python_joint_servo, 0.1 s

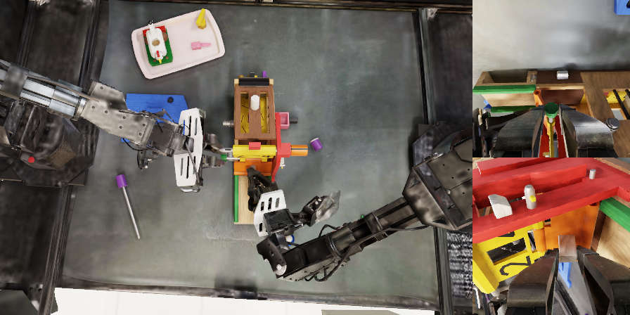R joints 32 39 -3 -62 83 -135, -63 2 82, 84 29 -45, -46 -2 -89, 14. L joints -7 -4 39 20 26 152, -32 71 101, 6 -51 -86, 100 6 4, 15. Camera -225 26 863, 25 2 -97, 5 -100 0
right.servo_j([0.556, 0.679, -0.049, -1.086, 1.457, -2.362])
right.gripper.move(0.014)
left.servo_j([-0.129, -0.062, 0.683, 0.346, 0.450, 2.647])
left.gripper.move(0.015)

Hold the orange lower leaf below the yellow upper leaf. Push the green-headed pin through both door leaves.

right.gripper.move(0.000)
left.servo_j([-0.124, -0.046, 0.663, 0.341, 0.455, 2.656])
left.gripper.move(0.010)
